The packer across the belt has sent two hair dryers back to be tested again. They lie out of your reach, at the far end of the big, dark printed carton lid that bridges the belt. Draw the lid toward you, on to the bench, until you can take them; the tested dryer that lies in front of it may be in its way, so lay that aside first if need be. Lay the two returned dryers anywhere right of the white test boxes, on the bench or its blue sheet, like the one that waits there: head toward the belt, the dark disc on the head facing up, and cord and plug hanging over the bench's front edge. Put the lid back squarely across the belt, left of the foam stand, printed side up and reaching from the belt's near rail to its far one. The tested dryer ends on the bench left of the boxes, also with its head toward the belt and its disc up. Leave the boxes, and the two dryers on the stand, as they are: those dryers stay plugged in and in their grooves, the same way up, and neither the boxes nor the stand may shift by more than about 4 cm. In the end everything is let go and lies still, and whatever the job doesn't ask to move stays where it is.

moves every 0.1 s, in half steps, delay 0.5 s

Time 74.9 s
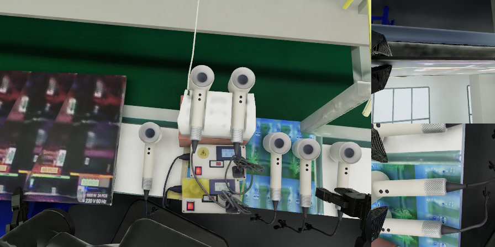C574 R616757270479589540403477500067e607662177 L354776272479516596501401517009e380681198

L500504496
L500504496
L500504496
L498502496
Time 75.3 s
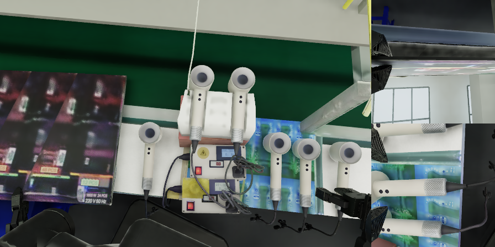C574 R616757270479589540403477500067e607662177 L354776273479516596501401517009e381681198

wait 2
L500484504508500499491
L497468510517500500491
L497450525528500499491
L497440536532500498494
L502450568525500498500
L507458592522502500500
L514464620517502500500
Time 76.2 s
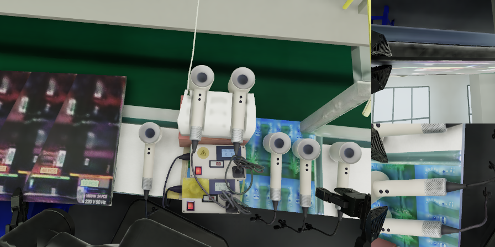C574 R616757270479589540403477500067e607662177 L353775272479514597500401515008e381682198

L517472631513502501500
L517472633511504500498e504528535
L518470635511504500498e507530538
L515466632513500501498
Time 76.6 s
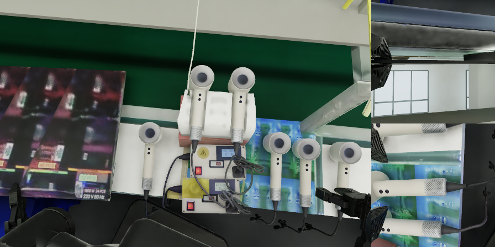C574 R616757270479589540403477500067e607662177 L354769281479501598499400501002e381685201

L518468635513502501498
L520466639513504499498
L518468635511504500498
L519468632511502500498
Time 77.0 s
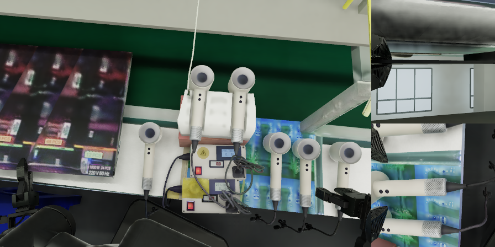C574 R616757270479589540403477500067e607662177 L357769301481501598499400501002e381688207

L520468634511502500498e523534573
L519468632511502500498e528534575
L515464628511502500498
L510474604503500501498
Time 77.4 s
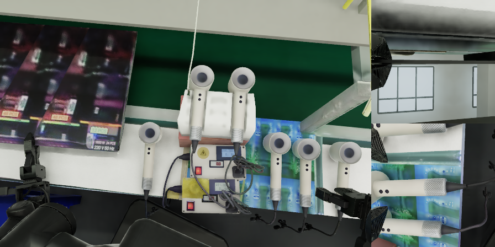C574 R616757270479589540403477500067e607662177 L360769324482500598499400500002e383694217

L512484582496502502498
L506496552490502502498
L503500533486502503498
L502516516482500503498
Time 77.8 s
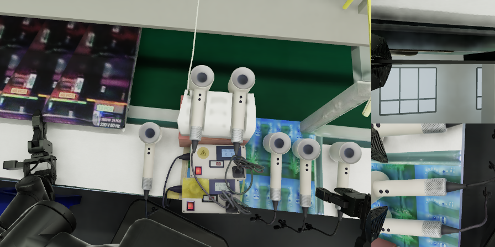C574 R616757270479589540403477500067e607662177 L364770350484501599499400501002e386700231

L501522508482500503500
L501518508484502502493
L499512509486502502490
L501502508492500501488
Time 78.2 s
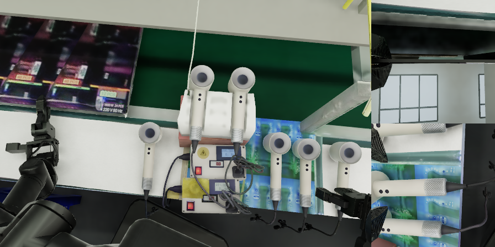C574 R616757270479589540403477500067e607662177 L365770360484508598500400508003e387701239

L502494506500500500486e503502497
L500492506503502501486
L500492504503500501486
L500492504
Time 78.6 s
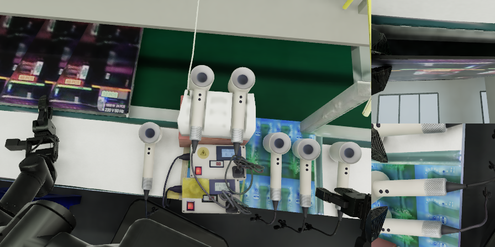C574 R616757270479589540403477500067e607662177 L365777361484524596502403524014e386700239

L500492504
L500492504
L500494504
L500494504
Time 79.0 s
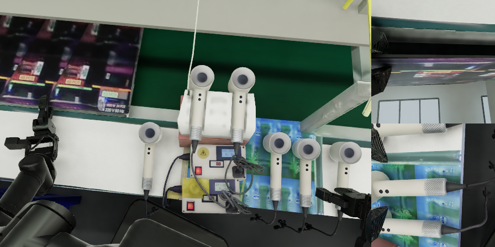C574 R616757270479589540403477500067e607662177 L365777361484524596503403525014e385700239

L499494503
L501496502
hold
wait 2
L500500500500500500514
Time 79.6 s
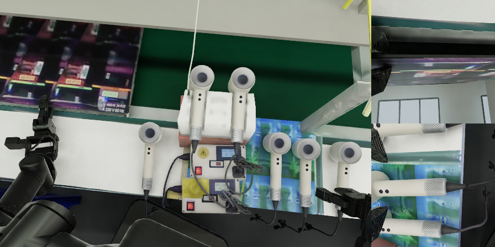C574 R616757270479589540403477500067e607662177 L366777361484524596502403525014e385700239

L500500500500500500511
L500498500500500500508
hold
hold
hold
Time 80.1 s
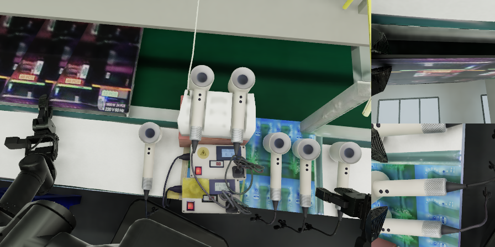C574 R616757270479589540403477500067e607662177 L366777362484524596502403525014e385700239

hold
L498496484
L496492469
L494490442
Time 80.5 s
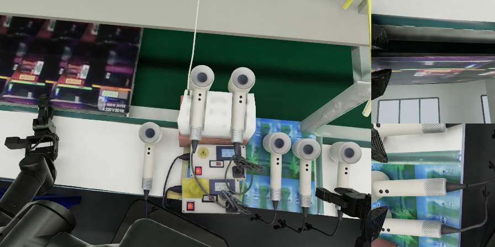C574 R616757270479589540403477500067e607662177 L366777362484524596502403525023e385699237

L492484428
L490484418
L490482418
L500470420500500500540
L510456423500500500540
L521442429500500500535e498458410
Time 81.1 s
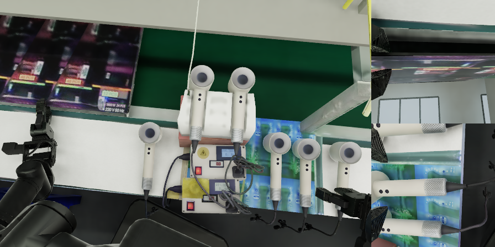C574 R616757270479589540403477500067e607662177 L365774352484524596502403524023e382696229

L525438434497500499517e503456412
L516450450499500498507
L510464466
L506484483
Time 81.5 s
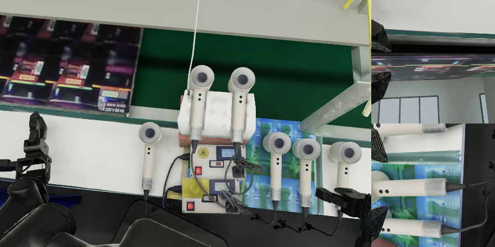C574 R616757270479589540403477500067e607662177 L365768339484523596502403524041e379691217

L501496493
hold
hold
hold
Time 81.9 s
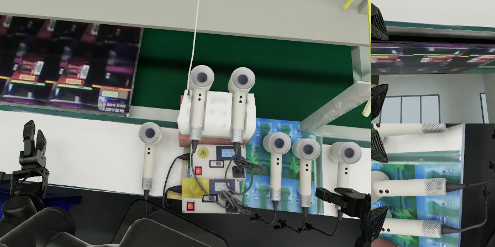C574 R616757270479589540403477500067e607662177 L369758328485524596502403524067e378683203

hold
hold
hold
hold
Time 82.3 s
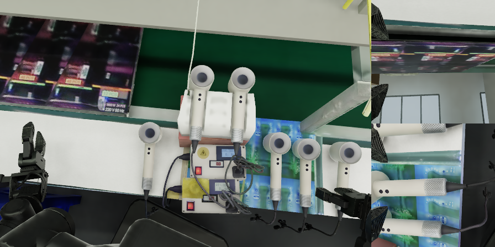C574 R616757270479589540403477500067e607662177 L369756326485524596502403524067e378681201

hold
hold
hold
hold
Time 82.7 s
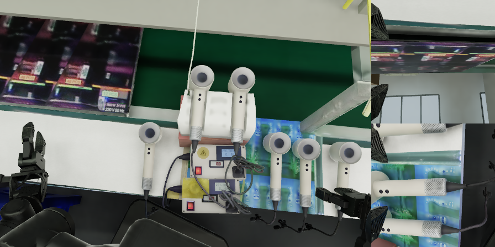C574 R616757270479589540403477500067e607662177 L369756326485524596502403524067e378681201

hold
hold
hold
hold
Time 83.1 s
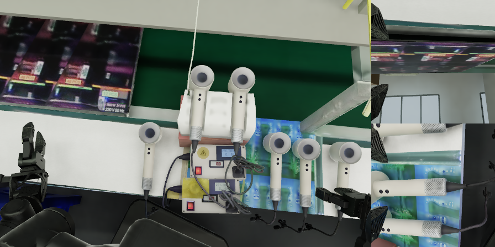C574 R616757270479589540403477500067e607662177 L369756326485524596502403524067e378681201

done
